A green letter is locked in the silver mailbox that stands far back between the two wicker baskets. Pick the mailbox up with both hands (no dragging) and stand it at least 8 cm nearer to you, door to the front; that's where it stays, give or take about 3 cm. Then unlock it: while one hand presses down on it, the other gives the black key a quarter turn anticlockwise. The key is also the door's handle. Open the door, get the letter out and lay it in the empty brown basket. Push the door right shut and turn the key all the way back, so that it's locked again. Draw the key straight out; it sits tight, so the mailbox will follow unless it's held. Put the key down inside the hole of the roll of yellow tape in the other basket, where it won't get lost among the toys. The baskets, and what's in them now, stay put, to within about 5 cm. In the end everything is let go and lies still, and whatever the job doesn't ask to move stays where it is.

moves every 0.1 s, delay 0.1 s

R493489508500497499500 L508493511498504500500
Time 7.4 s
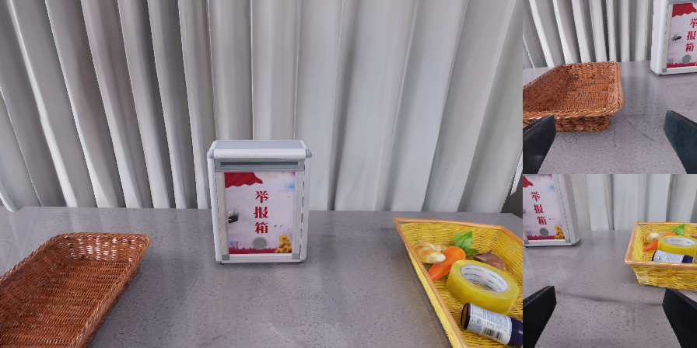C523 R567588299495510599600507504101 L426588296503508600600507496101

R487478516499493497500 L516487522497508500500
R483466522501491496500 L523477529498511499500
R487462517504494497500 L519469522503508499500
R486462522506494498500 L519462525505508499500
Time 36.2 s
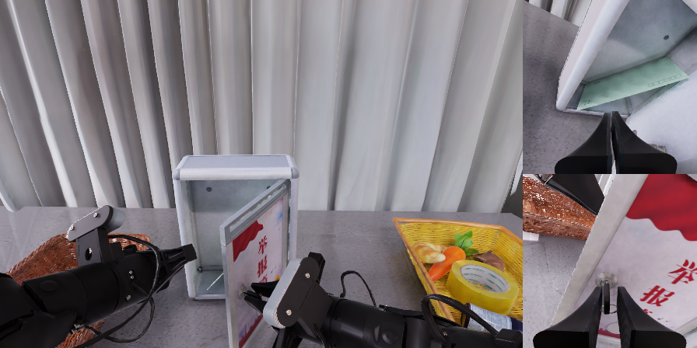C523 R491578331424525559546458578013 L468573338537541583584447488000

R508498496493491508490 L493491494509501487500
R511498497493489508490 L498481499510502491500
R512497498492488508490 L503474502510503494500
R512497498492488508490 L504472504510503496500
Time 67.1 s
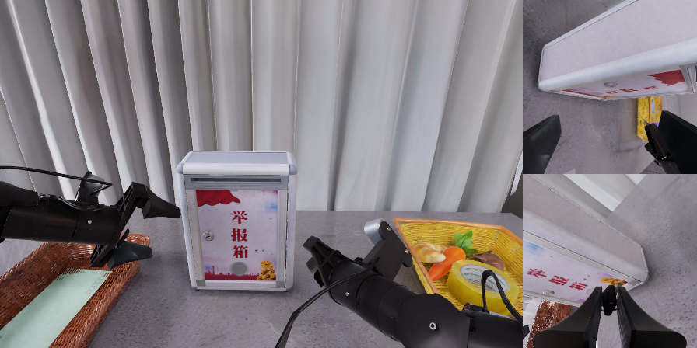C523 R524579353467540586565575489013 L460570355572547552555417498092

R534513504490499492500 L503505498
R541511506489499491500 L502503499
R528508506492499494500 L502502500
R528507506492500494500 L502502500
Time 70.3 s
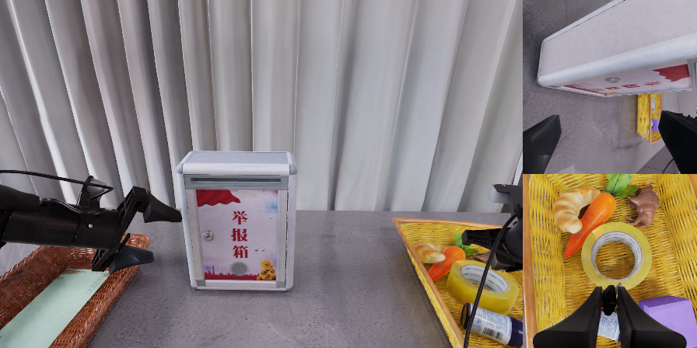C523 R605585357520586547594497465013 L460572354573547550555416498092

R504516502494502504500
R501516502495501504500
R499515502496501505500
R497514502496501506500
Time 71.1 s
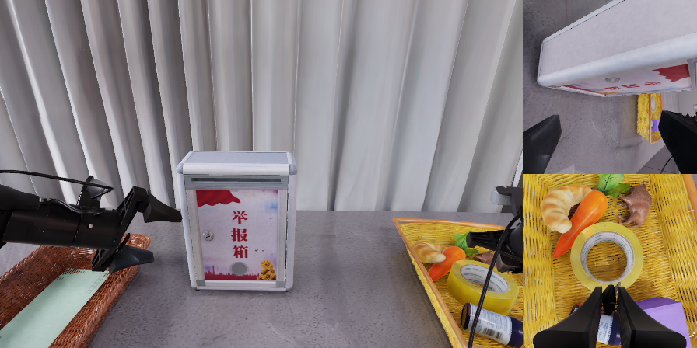C523 R608587357522587544594494465013 L460572354573547550555416498092

R496507501498501504500
R497503500
hold
hold
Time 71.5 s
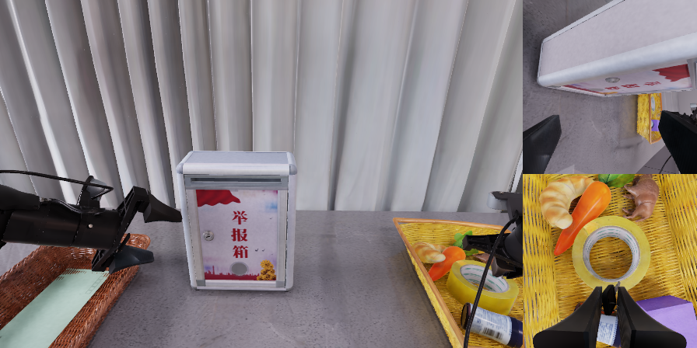C523 R607590358519589542594497465013 L460572354573547550555416498092

hold
hold
R504509509
R508519518
R511526524
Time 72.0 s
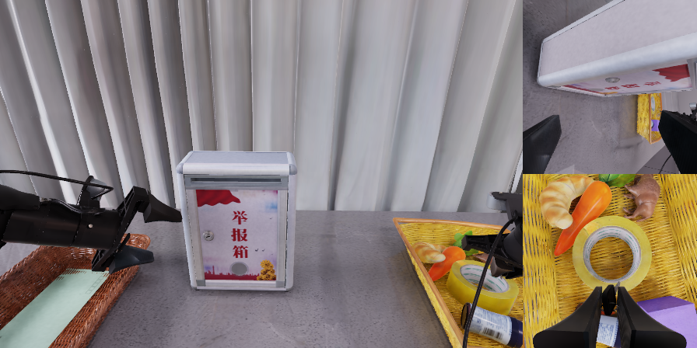C523 R608591359518589541593497465013 L460572354573547550555416498092

R511526525
R508516518
R506512515
R506510513503500499500
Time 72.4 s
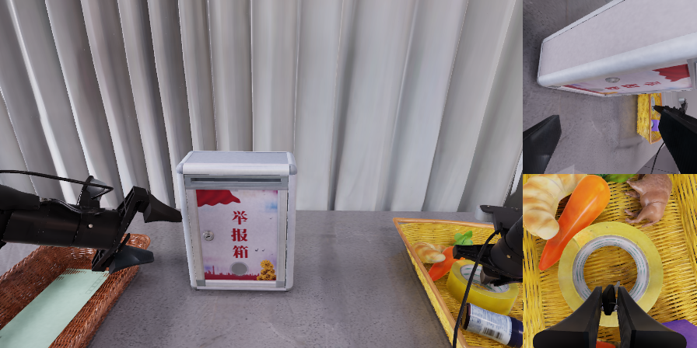C523 R610601364518590539593498464013 L460572354573547550555416498092

R505509512503500499500
R504505508
R503503507
R503502507
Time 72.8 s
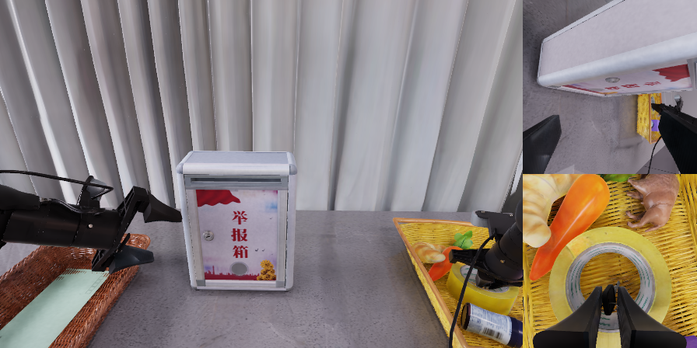C523 R611605367518590540593498464013 L460572354573547550555416498092

R503503507
R503504507
R503503507
R503502507
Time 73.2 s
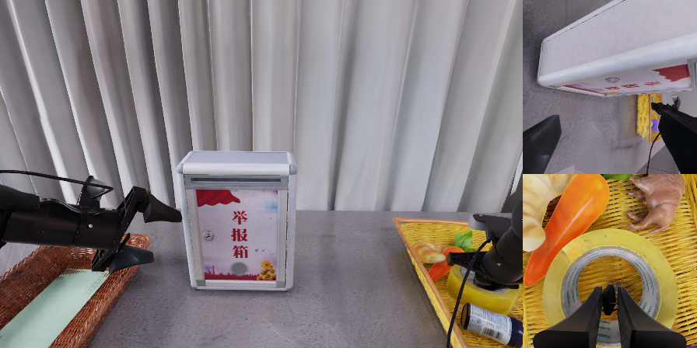C523 R612608368518590539593498464013 L460572354573547550555416498092

R502500505
R502498504
R501497503
R501496502
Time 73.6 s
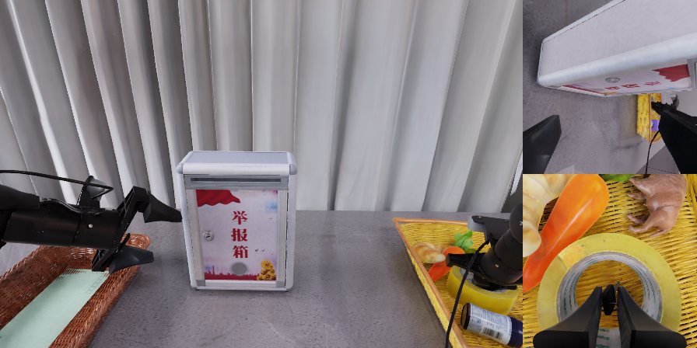C523 R612609369518590540593498464013 L460572354573547550555416498092

R501496502
R501496502
R501496502
R500497501
R500497501
R500498500
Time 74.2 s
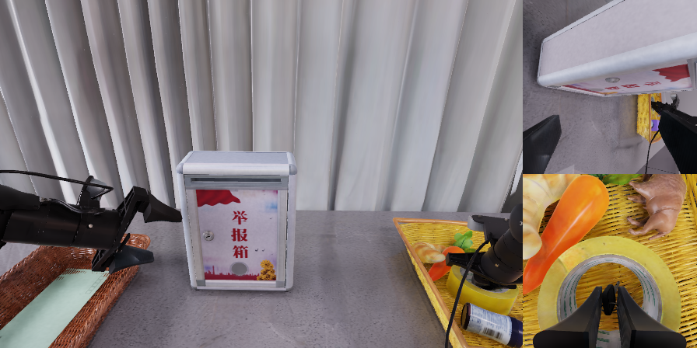C523 R612609370518589541593498464013 L460572354573547550555416498092

hold
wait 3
R500499499500500500514
R500499499500500500514
R500499500500500500508
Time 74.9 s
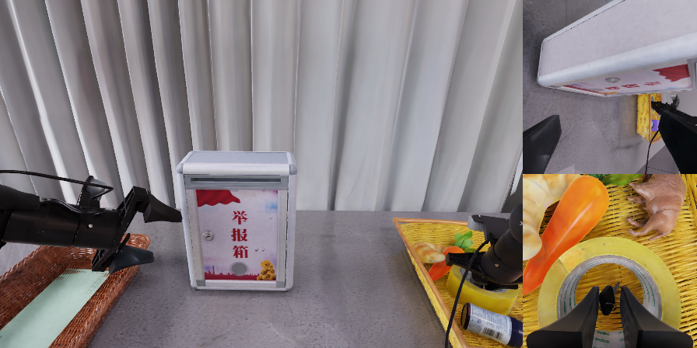C523 R612608370518589541593498464022 L460572354573547550555416498092

hold
hold
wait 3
R497487494
R495475489
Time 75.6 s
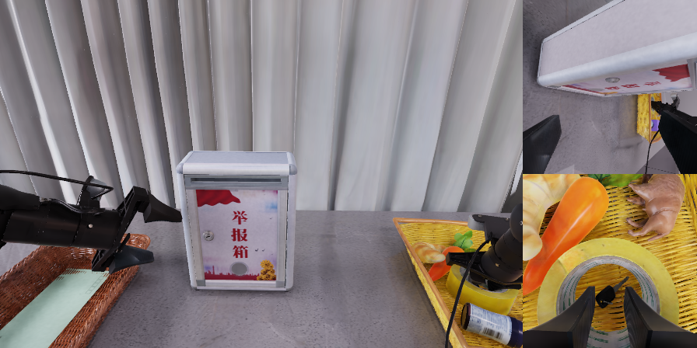C523 R612608370518589541593498464026 L460572354573547550555416498092

R494465484
R493461483
R493461484
R492462484
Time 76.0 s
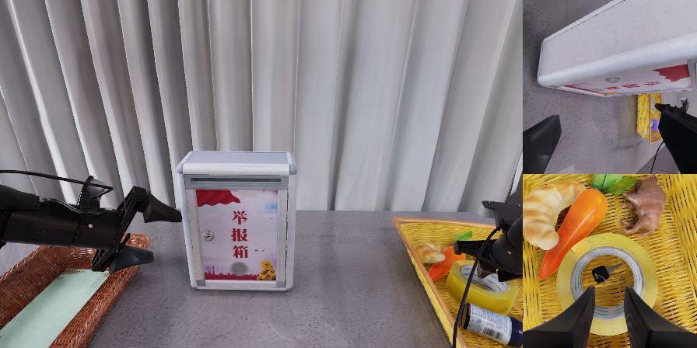C523 R611597365519589542593498463026 L460572354573547550555416498092

R494476489
R496490494
R497499499
R497503500
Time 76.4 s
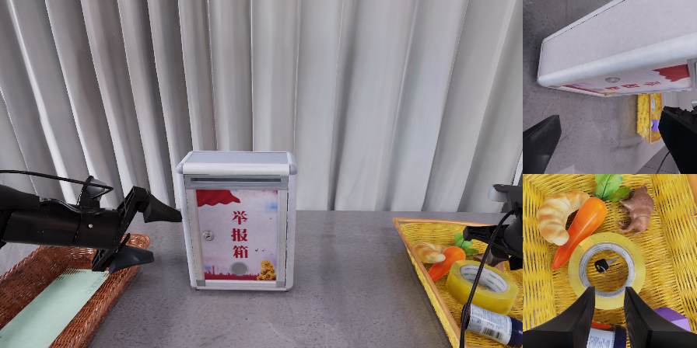C523 R610588362519589542593498463026 L460572354573547550555416498092

R498503501
R498502501
R499502501
R499503501
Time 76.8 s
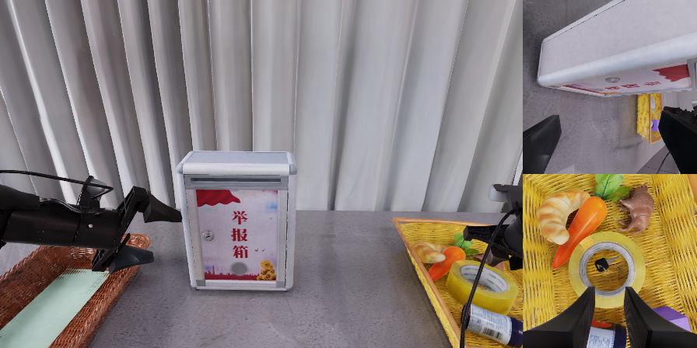C523 R610588362519589542593498463026 L460572354573547550555416498092

R499503501
R500504501
R500503500
R500502500
